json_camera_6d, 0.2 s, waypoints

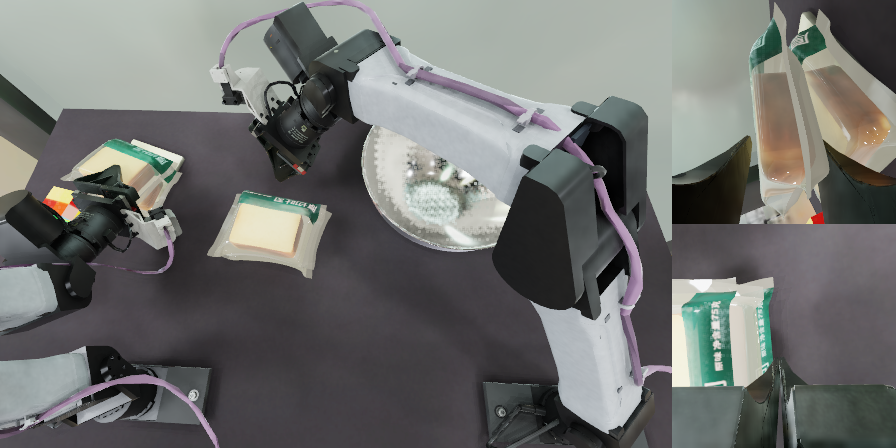R -95 -84 539, -66 32 68, 25 -76 60, 0. L -377 -75 572, 21 -69 70, -3 71 71, 46. Camera 555, -3 -39 -92
{"right": {"position": [-0.095, -0.084, 0.539], "rotation": [-0.705, -0.572, -0.419, 0.254, -0.755, 0.604], "gripper": 0.000}, "left": {"position": [-0.377, -0.075, 0.572], "rotation": [0.978, 0.168, -0.127, -0.030, 0.707, 0.707], "gripper": 0.046}}

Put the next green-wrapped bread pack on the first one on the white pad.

{"right": {"position": [-0.098, -0.087, 0.537], "rotation": [-0.693, -0.568, -0.443, 0.246, -0.765, 0.596], "gripper": 0.000}, "left": {"position": [-0.379, -0.065, 0.546], "rotation": [0.975, 0.192, -0.113, -0.054, 0.694, 0.718], "gripper": 0.051}}
